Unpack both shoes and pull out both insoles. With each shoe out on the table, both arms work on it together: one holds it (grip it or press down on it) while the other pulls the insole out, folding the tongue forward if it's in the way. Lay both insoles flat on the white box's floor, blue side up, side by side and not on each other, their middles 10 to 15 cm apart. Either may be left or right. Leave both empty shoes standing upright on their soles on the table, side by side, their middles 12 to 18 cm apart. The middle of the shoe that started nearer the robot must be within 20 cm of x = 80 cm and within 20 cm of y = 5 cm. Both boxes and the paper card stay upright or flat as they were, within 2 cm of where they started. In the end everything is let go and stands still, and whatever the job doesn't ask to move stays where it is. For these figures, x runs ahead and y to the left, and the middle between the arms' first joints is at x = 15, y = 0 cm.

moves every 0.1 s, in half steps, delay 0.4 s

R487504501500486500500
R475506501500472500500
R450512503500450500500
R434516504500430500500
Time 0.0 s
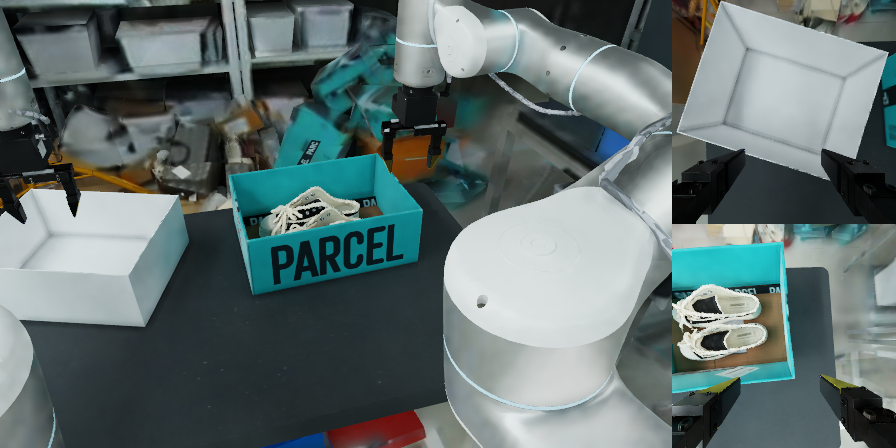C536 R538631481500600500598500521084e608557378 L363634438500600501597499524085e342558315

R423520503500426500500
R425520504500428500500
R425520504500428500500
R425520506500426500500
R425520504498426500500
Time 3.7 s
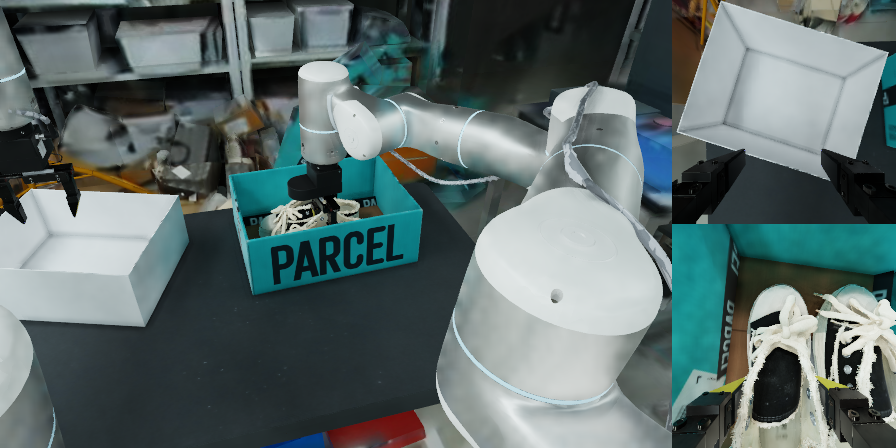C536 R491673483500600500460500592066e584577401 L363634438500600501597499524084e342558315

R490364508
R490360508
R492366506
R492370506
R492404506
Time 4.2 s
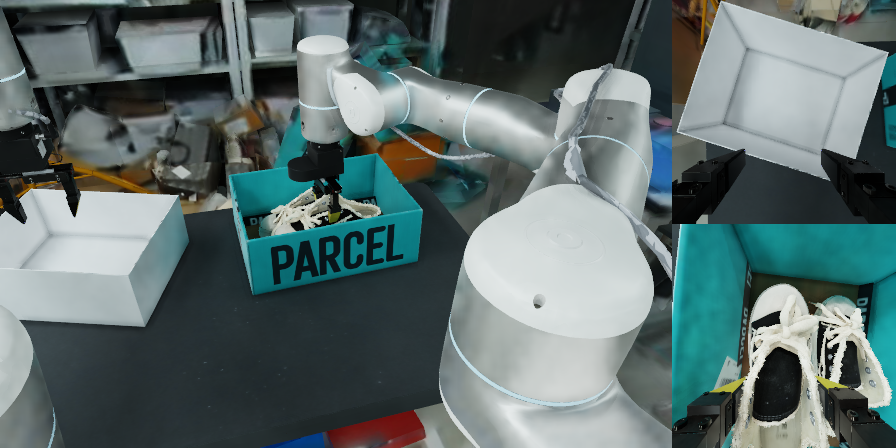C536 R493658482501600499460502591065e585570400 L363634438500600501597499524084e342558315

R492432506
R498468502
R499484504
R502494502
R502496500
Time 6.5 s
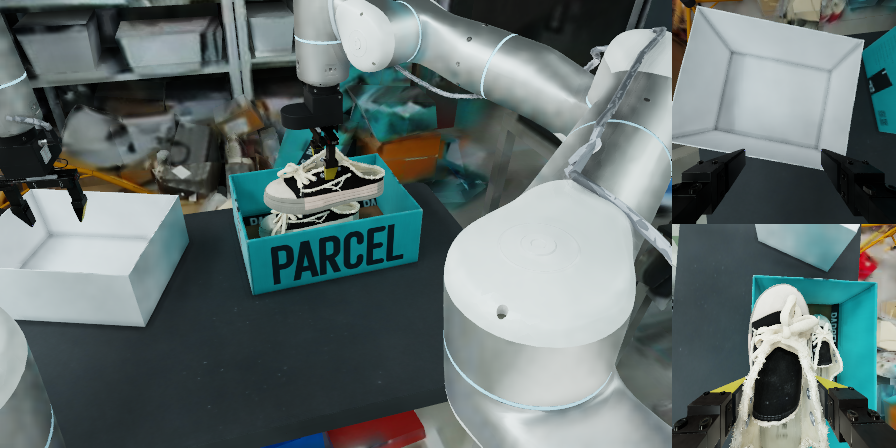C536 R492628471500600500470500595065e591558394 L369634434504600506600496509084e340562309

R499526369500510500490 L593512435515548489500
R500538373500508500490 L593512435515548489500
R501560377 L591514432512546490500
R500572383 L593512435512548490500
R502584384 L593512435513548489500
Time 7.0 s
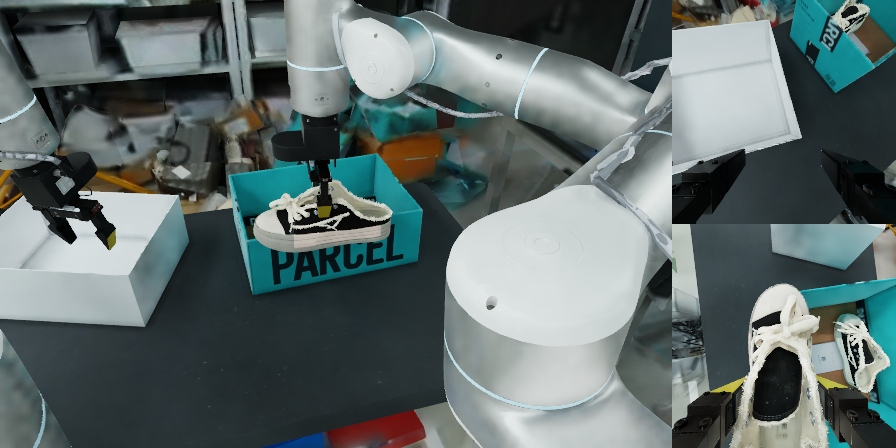C536 R491629439500600500487500599065e603559384 L391637420516598514593490464084e337572294

R502588384 L593512435513546489500
R502590384 L591512434512546490500
R502590382 L593510435512548490500
R502590398 L593510435511548488500
R503590415 L593512435511548488500
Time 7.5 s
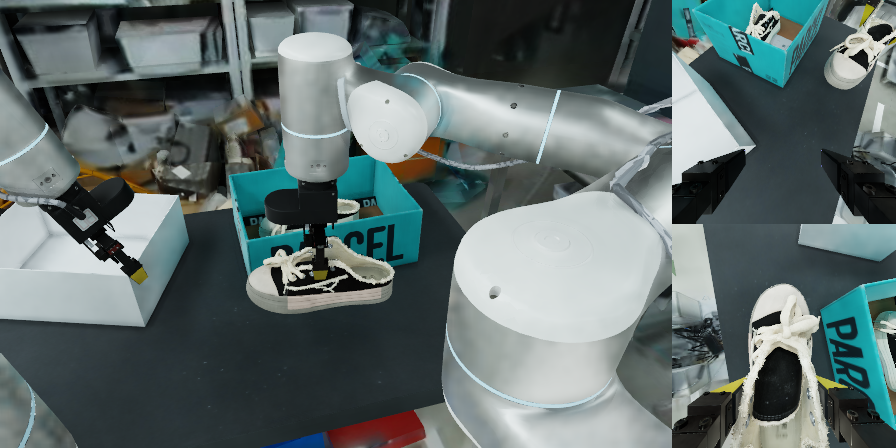C536 R490644412500600501491499600065e611565377 L413639405531594516567490426084e338585283

R503580449 L585512441510544490500
R502570474 L578510446510540490500
R500546490 L556506461508526494500
R501528494 L537504473503516497500
R498512498498502500520 L517502487502508498500
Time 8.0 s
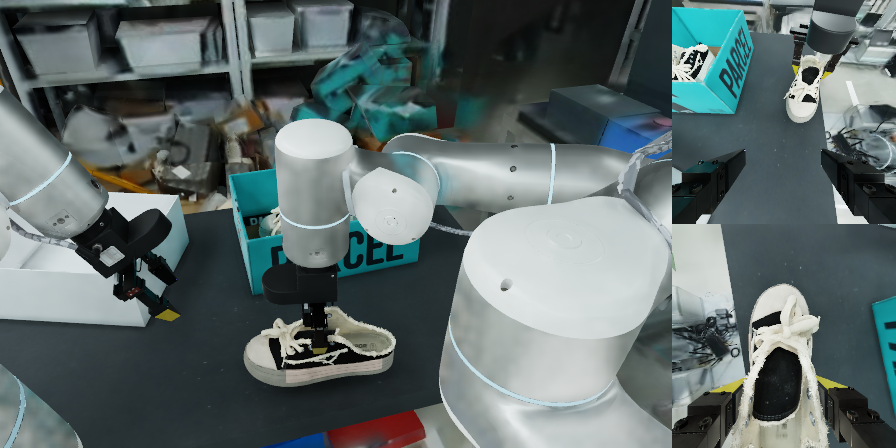C536 R491665390500600501490499599065e613572375 L434642391545589509528496404084e339596278

R500506500500502500520 L508500494
R498504500500500500516
hold
hold
hold
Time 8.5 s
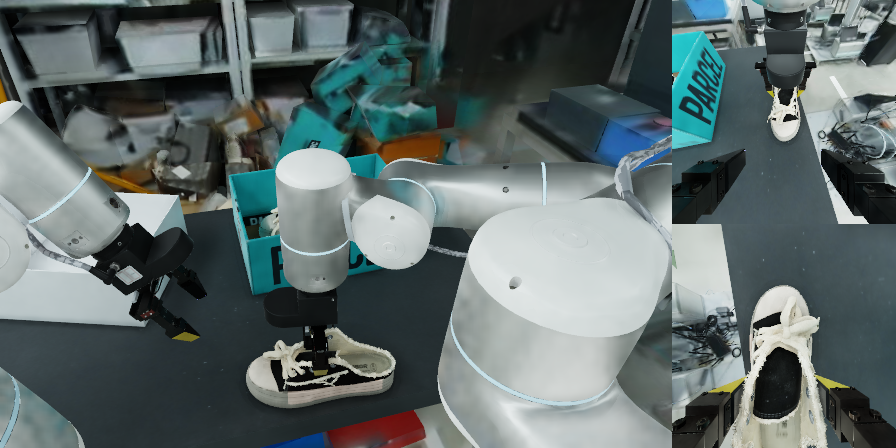C536 R491673388500600500490500599075e613575376 L444643384550587505510500401084e340601277

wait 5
R500484500 L507518504
R500466500 L513536505500502500500
R503436503 L530570505498506500500
R507414504 L541596509498508500500
R548444507504502501500 L548606507496508499500
R588482508504504501500 L546604506496508499500
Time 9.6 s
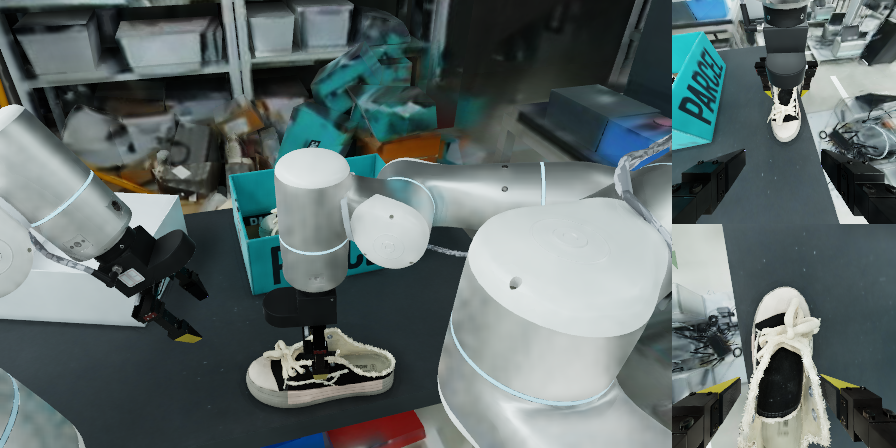C536 R491672388500600499490501599084e613575375 L445645384550587506510501401084e341602278

R598512500500512500460 L532578503496506499500
R584522498500516500460 L520552500
R546516494498510500464 L508524502
R516506493498504500484 L502510500
R501500496500500500494
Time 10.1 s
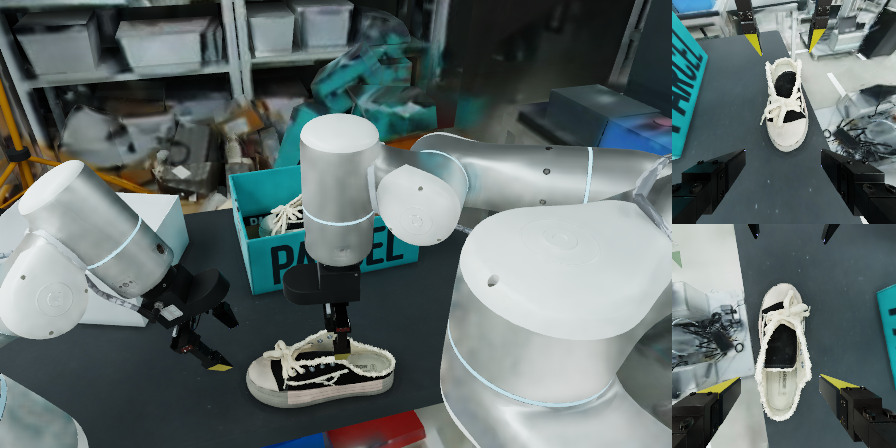C536 R501661389500600500491500600077e621569363 L455667387550587503504501400084e344613285

hold
hold
hold
hold
hold
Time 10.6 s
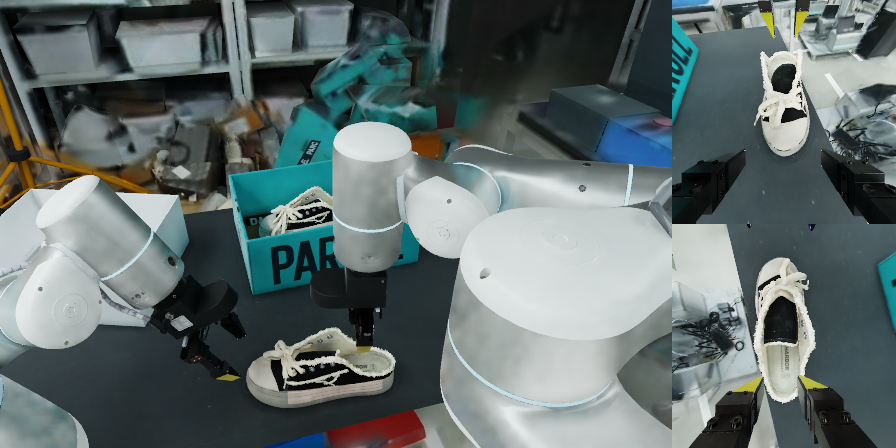C536 R510663388500600500496500600034e627569351 L457671387550587502504500400084e345616287

hold
R500522508500494500484 L509510498500498500500
R503546515500486500484 L515520495500496500500
R502564509498492500492 L529538488498492500500
R502572500 L538548486498490500500
R501560494 L536544486
R501546494 L529536490
R500528498498500500540 L517524498
R500518498498500500540 L511516498
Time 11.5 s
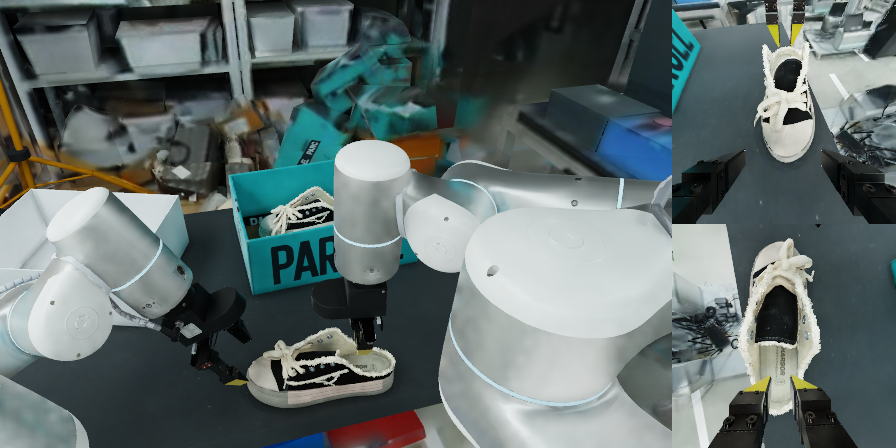C536 R510672391500600501491499600018e626573353 L460677387550587505509501400084e346619287

R500512500500500500537 L504508501
R498508500500500500519 L502504500
R498508500500500500508 L500500500500500500460
R500510502 L500500500500500500460
R500516500 L500500498500500500460
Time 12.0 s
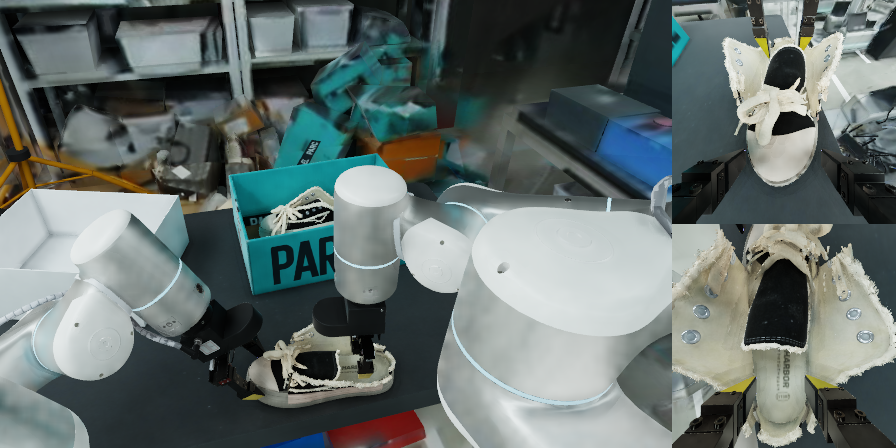C536 R510681390500600500491500600056e626578354 L465683385550587505509500400084e348624288

R500520500 L500500498500500500460
R500520498 L500500498500500500460
R502516500
R502510500
R502504500
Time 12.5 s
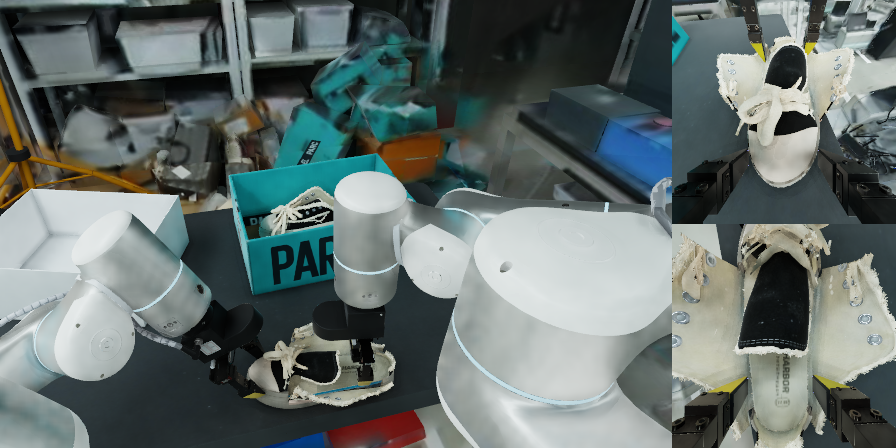C536 R510683390500600501491499600068e626580355 L465684386550587505509500400077e348624289

R502502500500500500460
R502502500500500500460
R502502500498500500460
R502502500498498500460
R502504500500500500460
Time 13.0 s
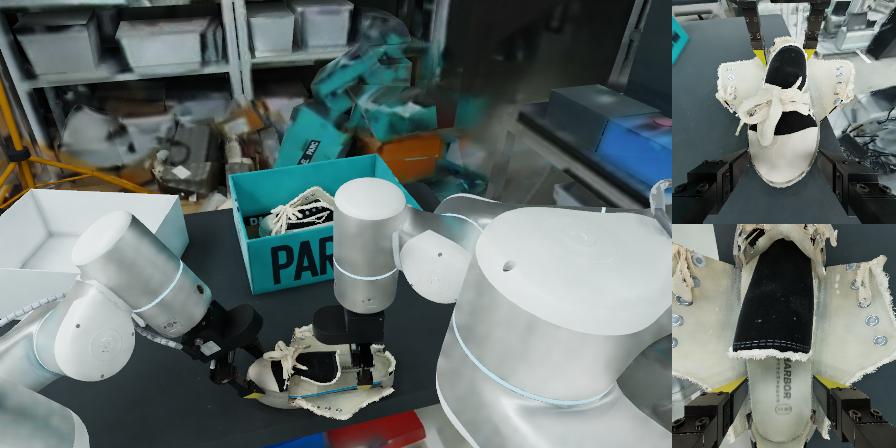C536 R510685390500600500491500600063e625581355 L465684386550587505509500400077e348624289

hold
hold
hold
hold
R500494500499500494490
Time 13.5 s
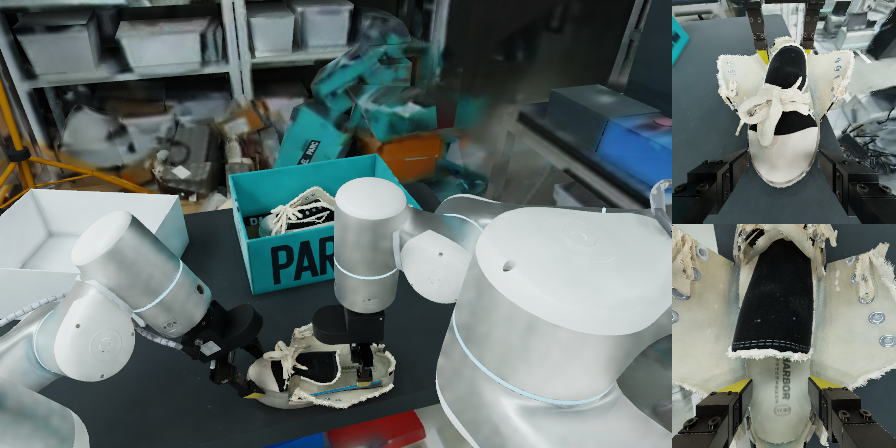C536 R510685390500600500491500600056e625581355 L465684386550587505510500400077e348624289

R498488500501500488490
R492472500503496478490
R485458501504496472490
R482448506505494470490
R486444509505494470490
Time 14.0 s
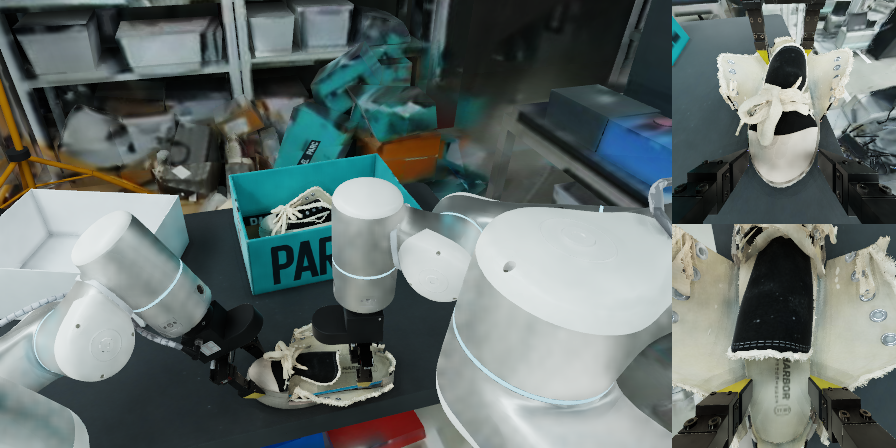C536 R510685390502600500492500600056e624580358 L465684386550587505509500400077e348624289

R507448514505494477490
R527454516506496481490
R547450511505498477490
R549442509504498472490
R544430512504498472490
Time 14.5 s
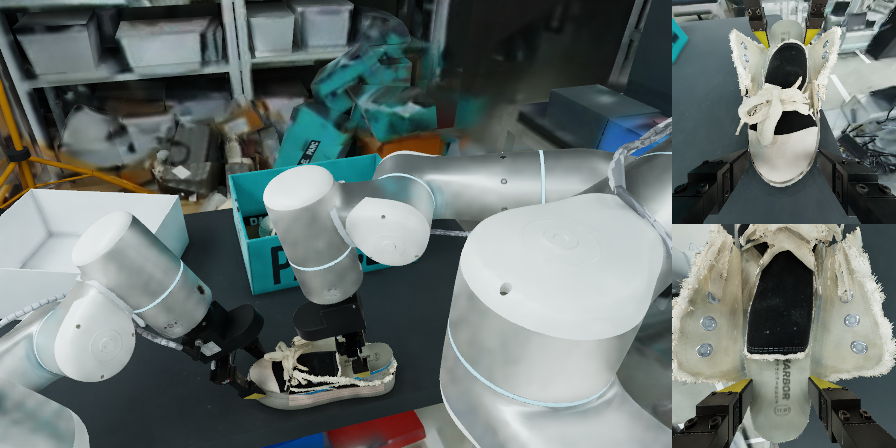C536 R511675389528596501492501600056e610568378 L466683385550587505509500400077e348624288

R544424512504498472490
R548416513504498484490
R552414514
R566420515502502519490
R575428513499502539490
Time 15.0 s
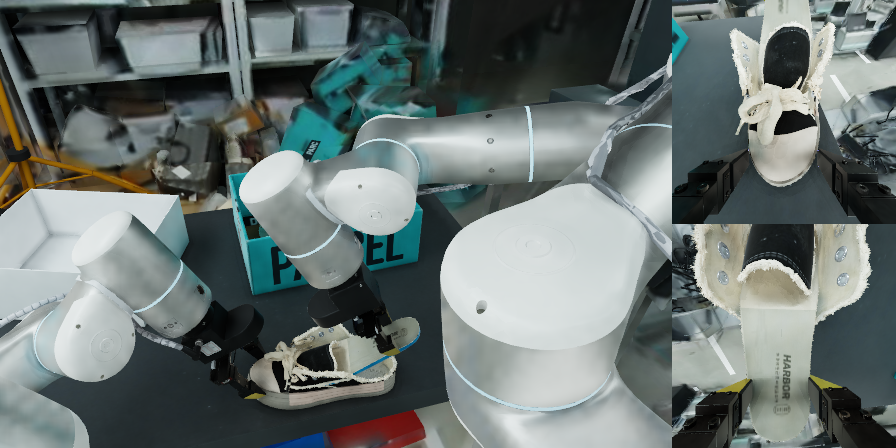C536 R524661390550586503491501600056e606555379 L466683385550587505509500400077e348624288

R529442507498508553490
R474454505495508560490
R437460506492502564490
R430464509491504566490
R428464509489502565490 L500500502500500500514
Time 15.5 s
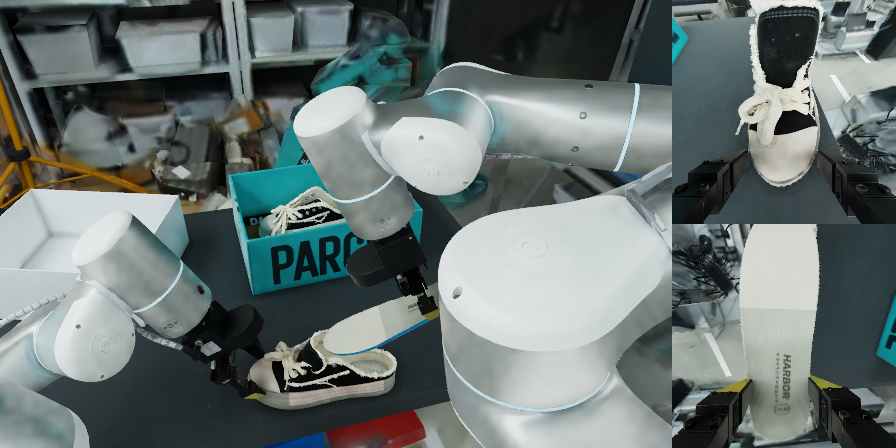C536 R537643393538592503487502599056e623553352 L466683385550587505509500400077e348624288

R426466508489502565490 L500500502500500500508
R424466510489502565490 L498480500500500500506
R425468506487500565490 L498458498
R425468504487498565490 L498416502503500495500
R423468503487498565490 L498388502505500489500
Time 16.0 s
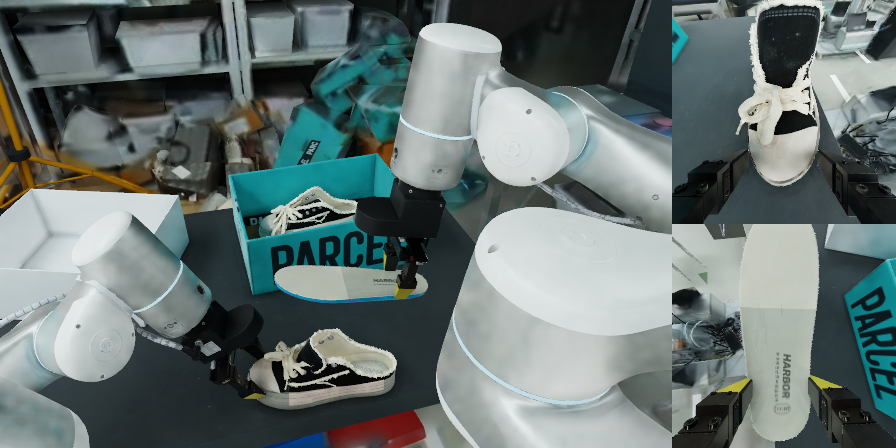C536 R519633393481598494485503599056e633581326 L465684386550587505510500400080e348624288

R423468503486498564490 L498372508508498473500
R421468503486498564490 L501372513510496457500
R421468503486498564490 L496378516509492449500
R420468500486496564490 L495380513507490448500
R422470501488496563490 L497380514507490448500
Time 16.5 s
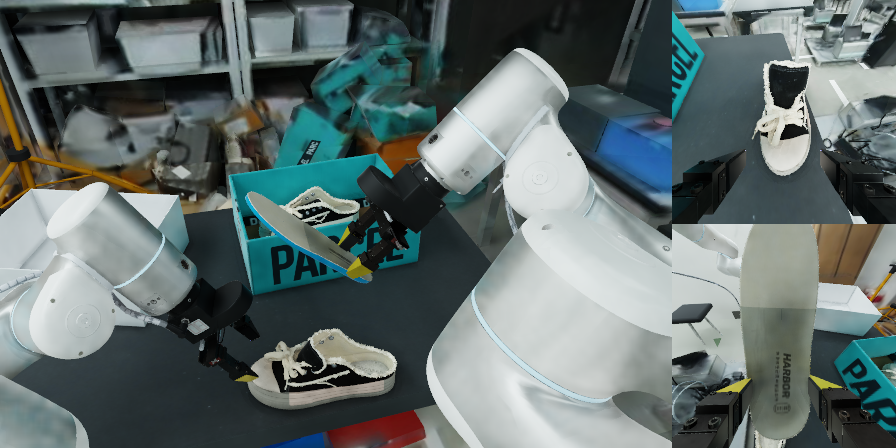C536 R499623395430570485481502598056e627615317 L464667386555583505510500400083e347620286

R424470499488496561490 L499378514510492447500
R443478497490496545490 L499378512510492447500
R462486498491496529490 L499378512510492447500
R483492502497500514490 L500382510509494449500
R495498503 L500388508509494451500
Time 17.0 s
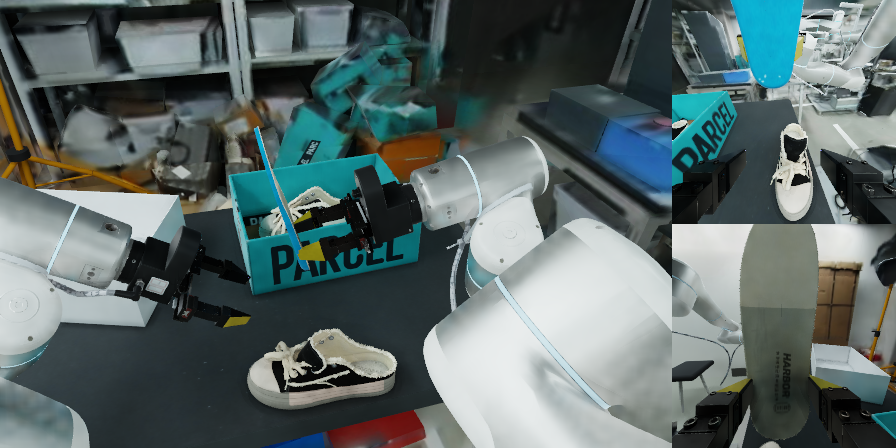C536 R480614396404518479478500598056e609645312 L464636390586550514516502401083e355631270

L501418504505496466500
L504446499505498479500
L502470498505498489500
L505488497
L505494495
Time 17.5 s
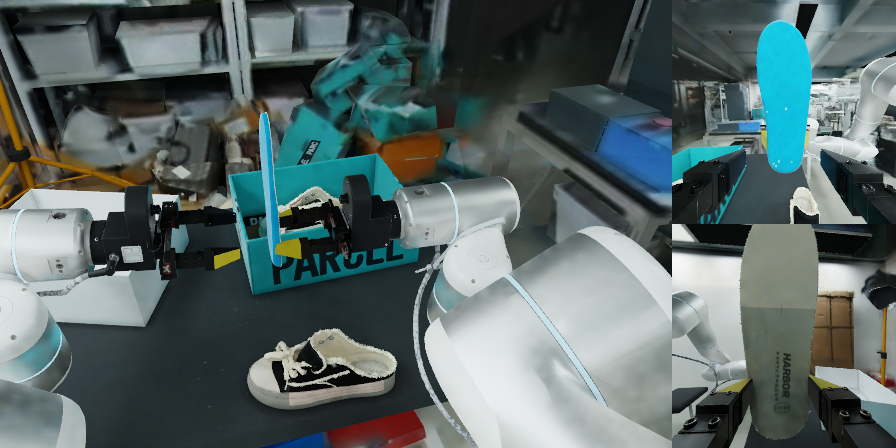C536 R473611396403500477477500597056e598656309 L463608394597507522522500403083e369647265

L505494495
L505494495
L505494495
L505494495
L503496497
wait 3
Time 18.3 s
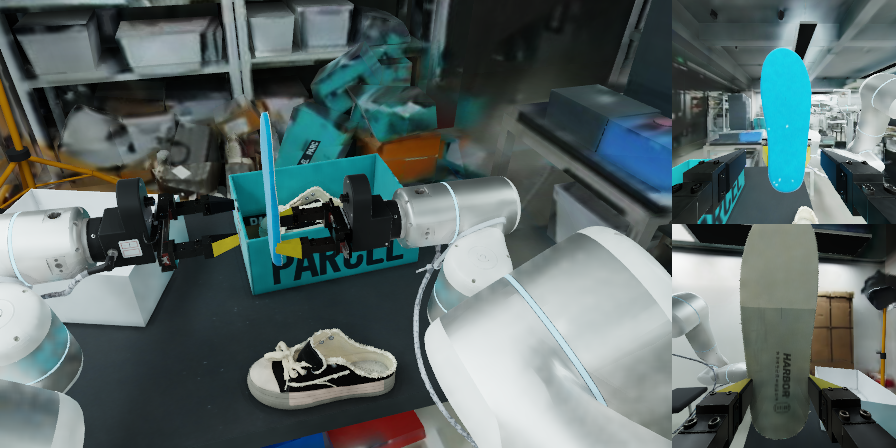C536 R473611396403500477477500597056e598656309 L463603394597500524524500403083e373651265

L512498501
L526500502
L549500501
L565498502
L559496501
L545496502
L526500504
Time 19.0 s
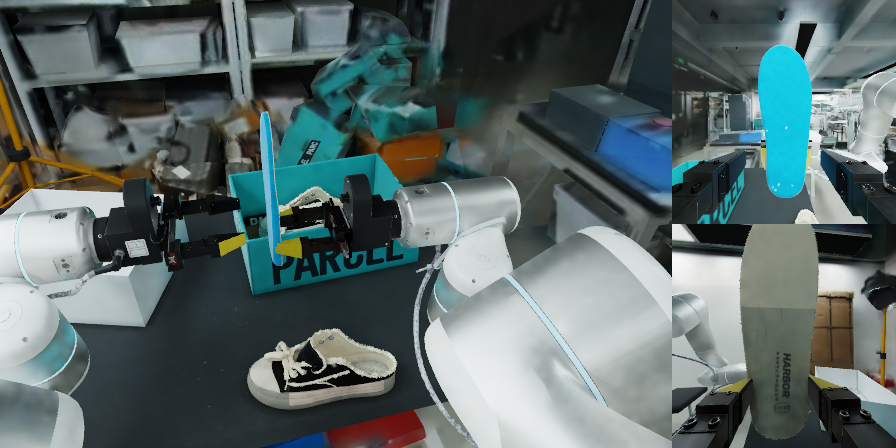C536 R473611396403500477477500597056e598656309 L466603394597500524524500403083e373652267

L518502504
L507502504498502502460
L503502503498502502460
L500502502500500500460
L502504498500500500460
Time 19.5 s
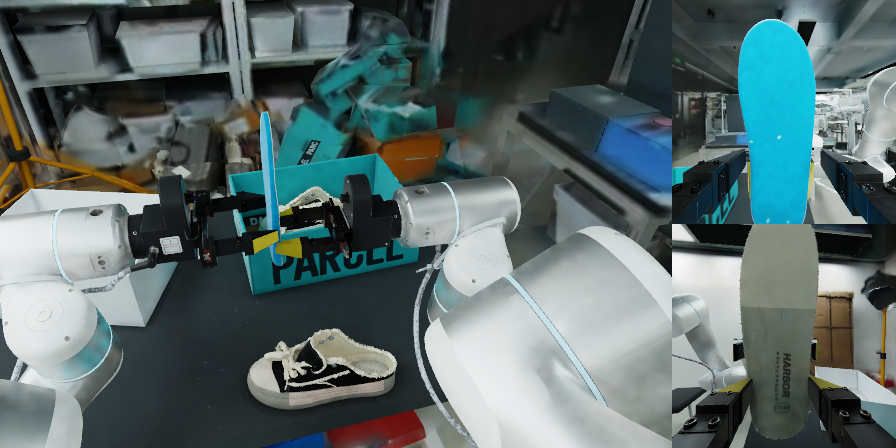C536 R473611396403500477477500597056e598656309 L477602395597499524524501403083e376655273

L502504498500500502460
L503504497500502502460
L503504497
L503504497
L503504497
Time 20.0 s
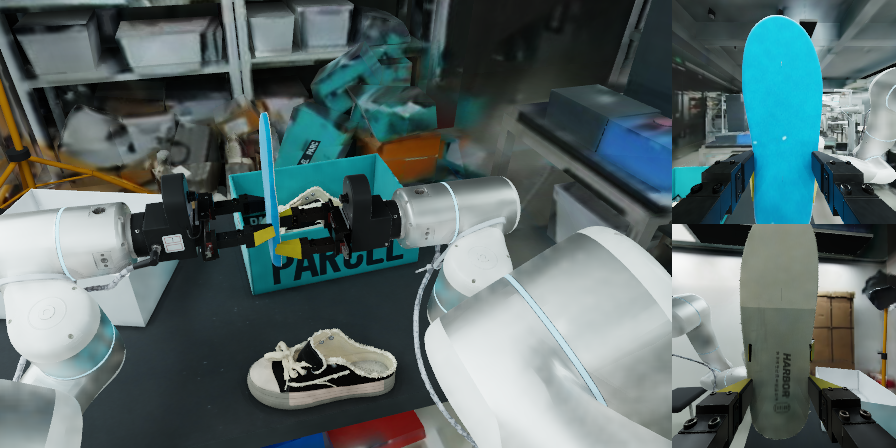C536 R473611396403500477477500597056e598656309 L477602396597499524524500403059e376655274

L503504497
L503504497
L503504497
L503504497
L503504497
L503504497
R500500502500500500524 L503504497
R500500502500500500524 L503504497
R500502500498500500519 L502502498
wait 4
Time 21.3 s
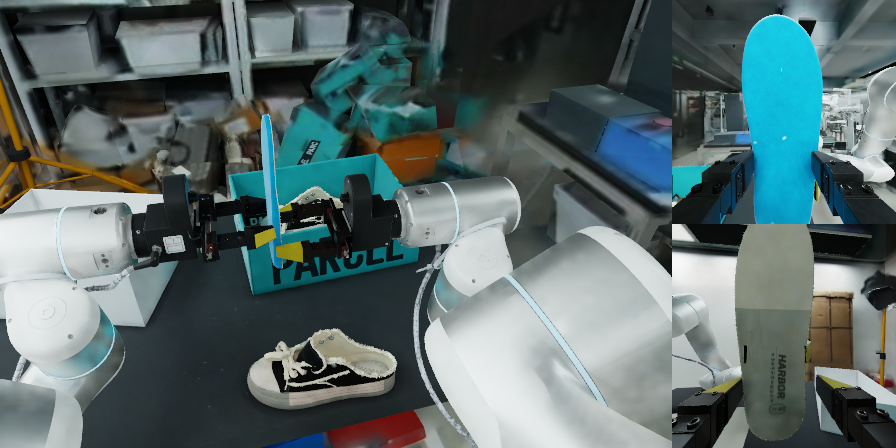C536 R473611396403500477477500597077e598655309 L478602395597500523523500403059e375655274

R528500504 L472502496
R557500513 L445502490
R559514558506502483506 L414510509500498510490
R545526590509500469506 L397518528500498520490
R521528615515498458500 L388526559500498529490
R504532630517500453500 L391530576500500535490
R495530632517498453500 L393530583500502537490
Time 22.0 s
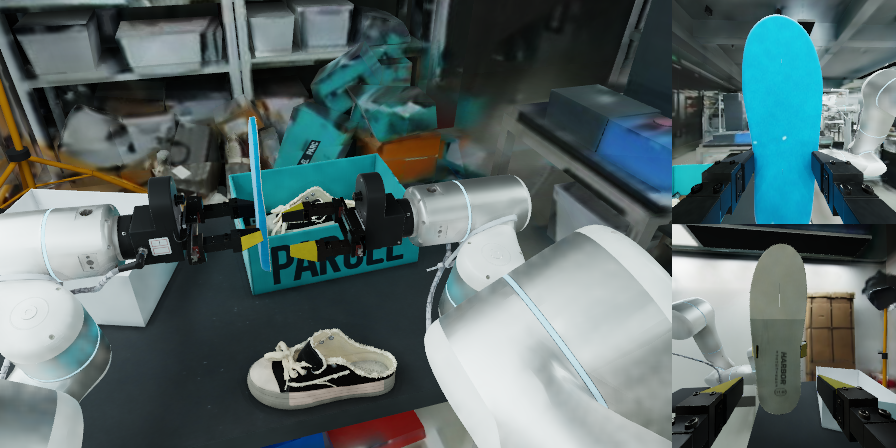C536 R479611398403501476476501597080e601652312 L471603394598501521521500402059e372652272

R495530632515496452500 L393528583500500537490
R495532634515498452500 L393528583500500537490
R494530636515498452500 L393530583500502537490
R493530634515498452500 L395528583498502536490
R492528636515498452500 L395528583498500536490
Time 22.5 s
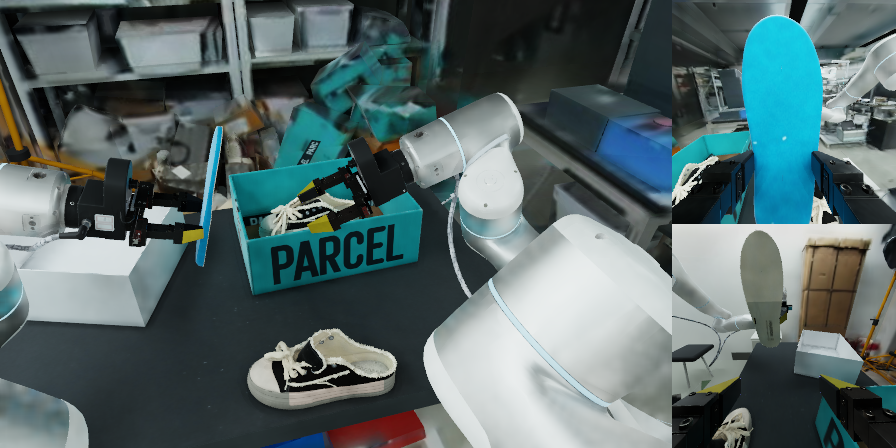C536 R483621425412541477475499597084e611634343 L447611406594528518518504402059e355634280

R493528632513498452500 L395528583500502537490
R493528632513498452500 L396528581498502536490
R491530633515498452500 L396528581498500534490
R489530633515498452500 L398528580498502534490
R490530629513498452500 L399530578498502536490
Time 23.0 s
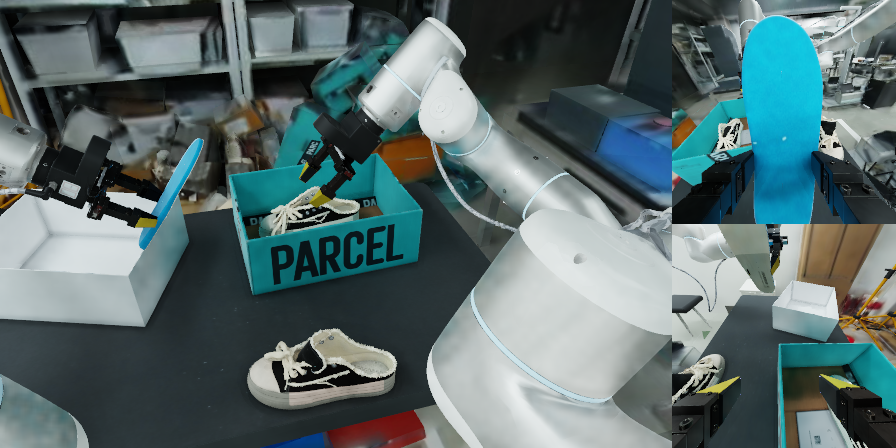C536 R483630458439577483472499596084e606605377 L422620424580558514512508401059e343612296

R490528629513498452500 L398528580498502536490
R489538614512498458500 L401528576498502534490
R488548600510500465500 L400528578498500534490
R495572560505500479500 L401530576496500534490
R500590529501502488500 L401530574496502536490
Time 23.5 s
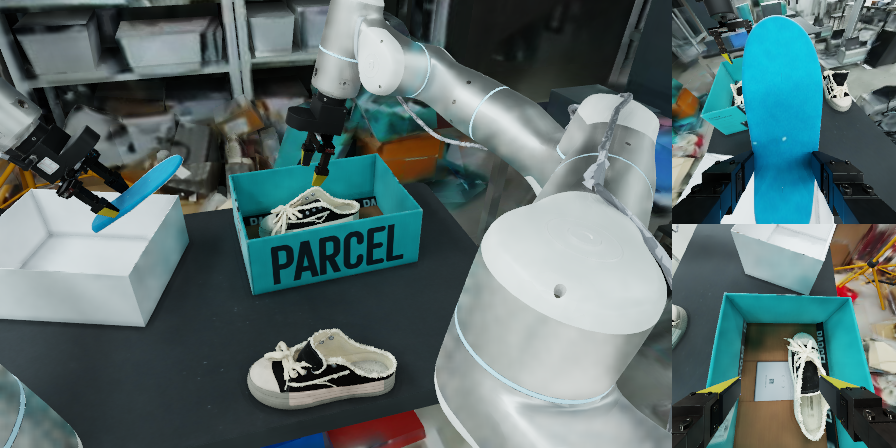C536 R483639490478597494469499595084e584579400 L396629443557581511505510401059e340591312

R508580508499502494500 L401532574498502536490
R506558501 L403532575498502534490
R502528498 L407532569496502534490
R500512498 L409530568497502532490
L438522550499500522490
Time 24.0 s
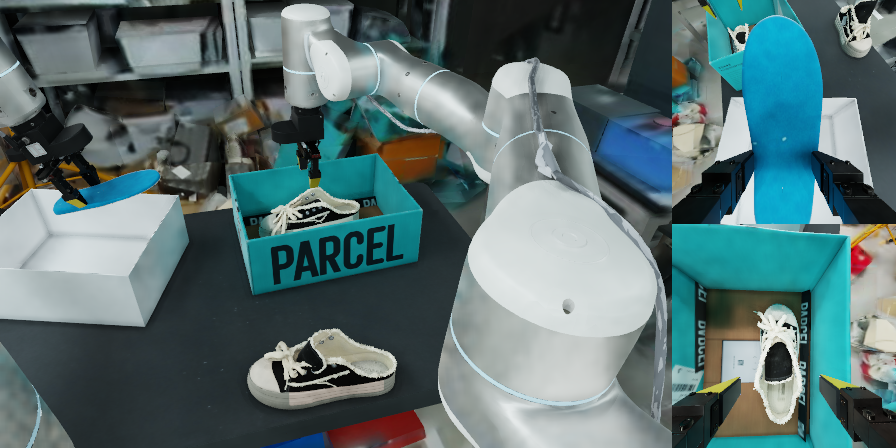C536 R482654507499600500469500595084e562573410 L371636461528596508499509400059e345575329

L458516532499498514490
L477510513498500508490
L490504506
hold
hold
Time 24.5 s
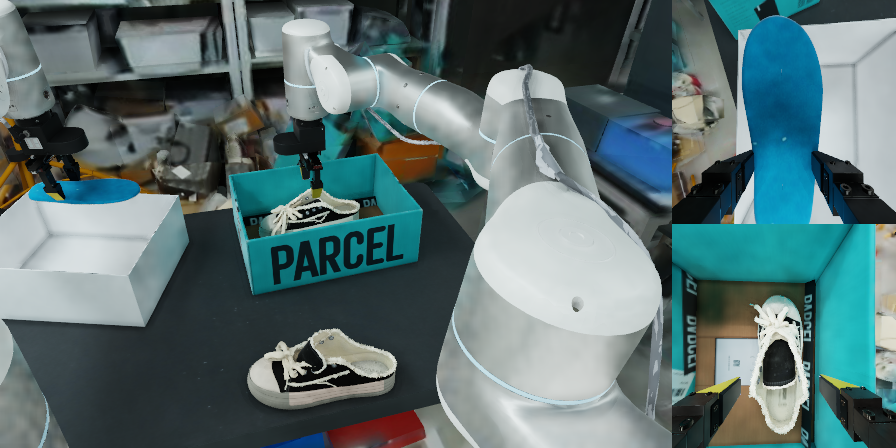C536 R482659507500600500469500595084e562575410 L351643476503600507494507400059e354568345

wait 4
R495508497500496500500 L500520500
R489516493500494500500 L500540500
R491534494 L501582496
R495548495 L501610496
R501554496 L502628492
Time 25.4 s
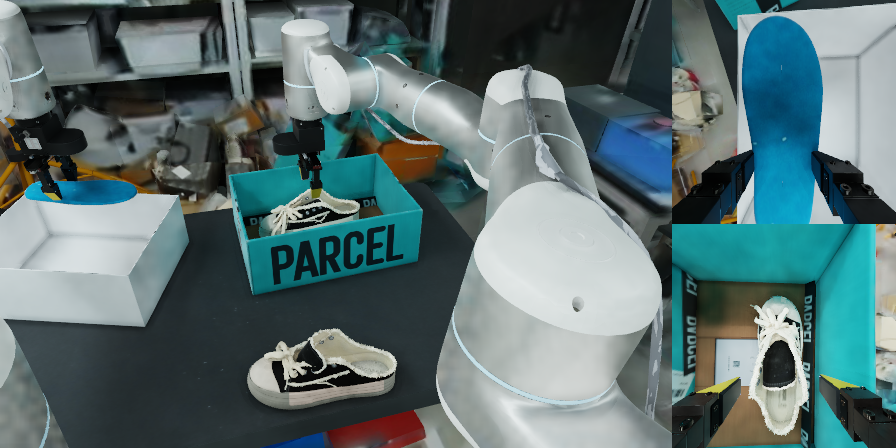C536 R482659507500600500468500595084e561576410 L349644477501600506494506400059e355569347

R505554497 L501630494
R505540497 L499618494
R505528497 L499606494
R502512500500498500460 L499574496
R502504500500498500460 L499550494
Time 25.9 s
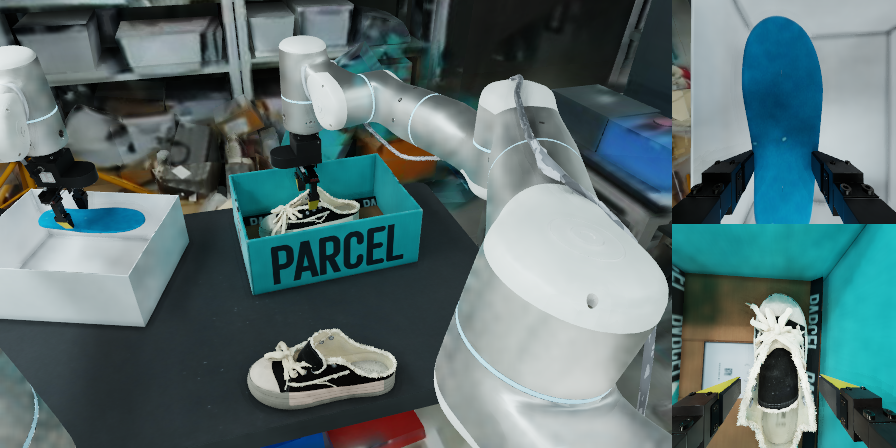C536 R480668506500600500466499594084e560579410 L349666478501600507494507400059e356579348

R500500500500500500460 L500526498
R500500500500500500460 L500518498
R500500500500500500460 L502508500500500500514
R500500500500500500460 L502504500500500500514
L502502502500500500512
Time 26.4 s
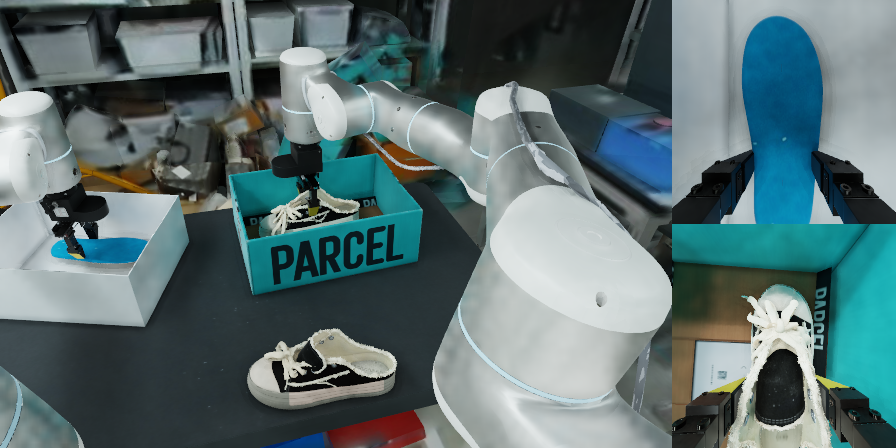C536 R480673506500600500465500594067e560581410 L349686477500600506494506400059e358590350

hold
hold
hold
R500480500 L502480498
R500460500 L502458498
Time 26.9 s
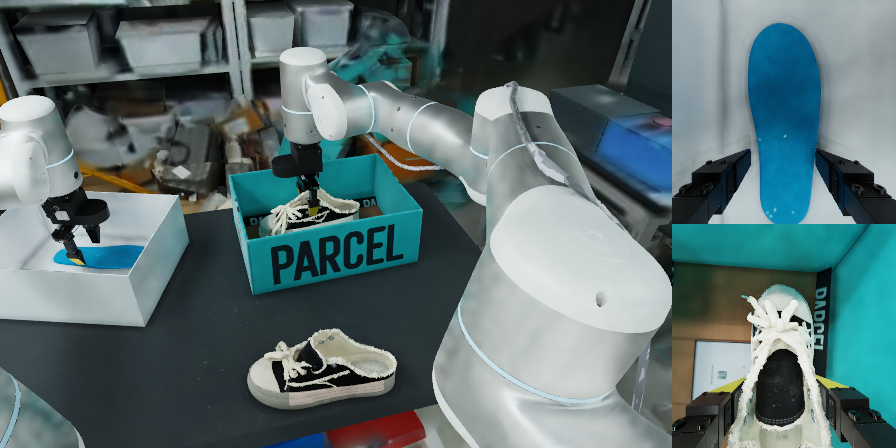C536 R480673506500600500465500594067e560581410 L349687477500600506494506400072e358590350

R498416502 L503416503
R494384501 L505386503
R488364506 L506368508
R487362505 L506366508
R489366504 L506370508
R491370504 L505374507
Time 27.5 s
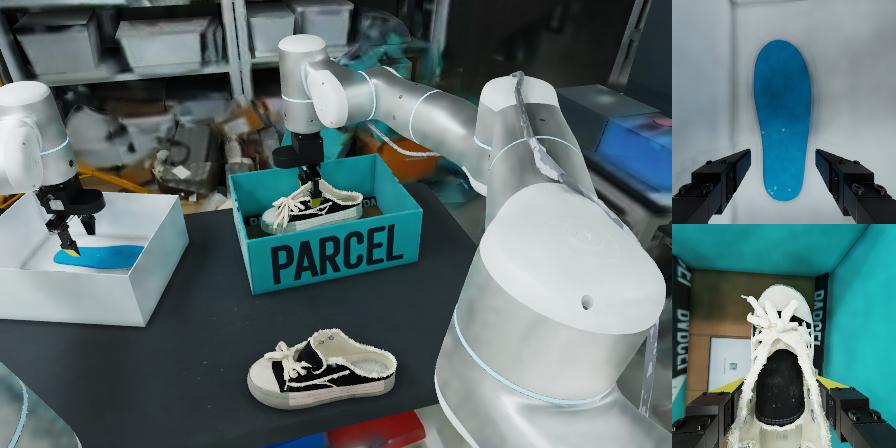C536 R482664505502600499465501594067e561576410 L348677476500600505494504400072e357584349

R491402504 L505406505
R491432504 L503436505
R498468502 L502470500
R500486502 L502488502
R502494500
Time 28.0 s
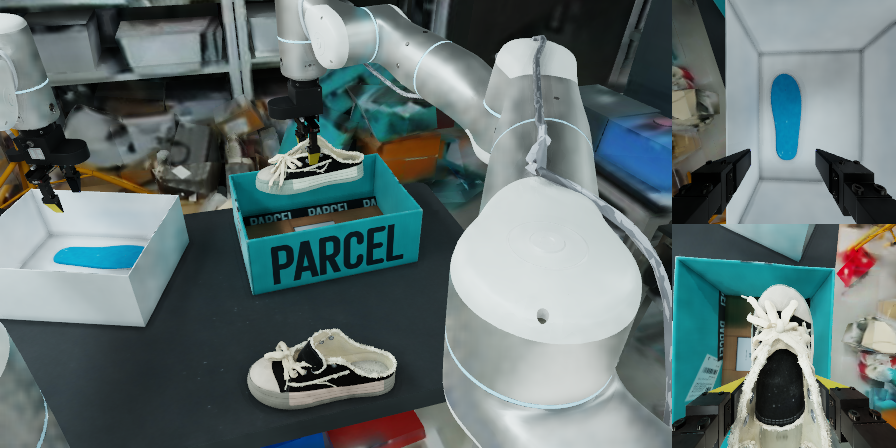C536 R481634506501600500465501594067e561565409 L348647476500600505494505400072e356569347

R502496500
hold
hold
hold
hold
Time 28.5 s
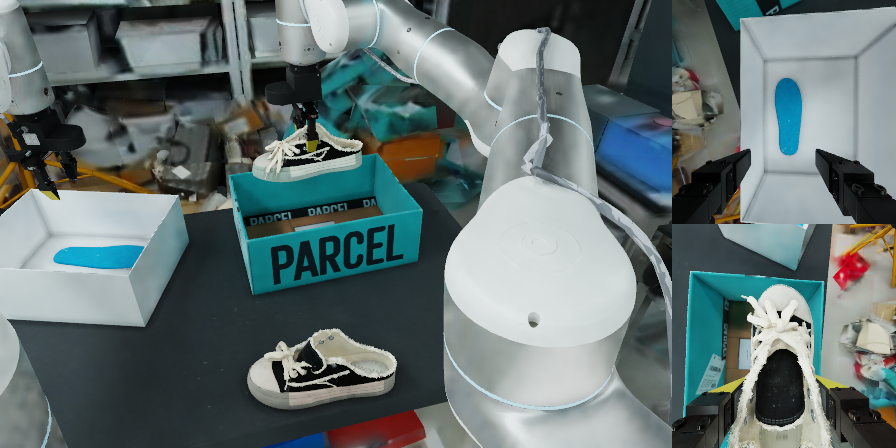C536 R481628506500600500465500594067e561562409 L349641477500600506494506400072e356566347

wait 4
R500500480500502500490 L512500492500500498512
R503500460500504500490 L524500485501498496512
R506502419500506500490 L550502468500498492506
R510502390500508500490 L572502455499498487500
R512502374500506498490 L586504447499500487500
R511504369500506498490 L590504444499500487500
R509504367500506500490 L593506441499500485500
